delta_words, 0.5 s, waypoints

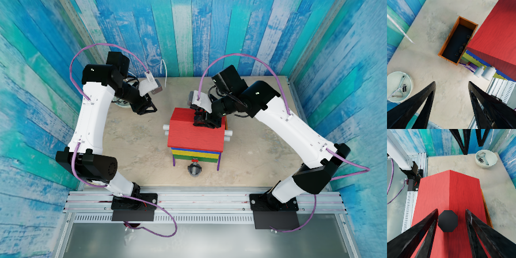R 0 536 348, -70 71 10, 12 -1 99, 44. L -180 558 432, 44 86 25, 47 1 -88, 59. Camera 852, -2 87 49, 100 2 0

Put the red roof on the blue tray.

R right 18 up 20 near 8 tipnear 1 tipright 1 open 1 L right 0 tipaway 0 close 1
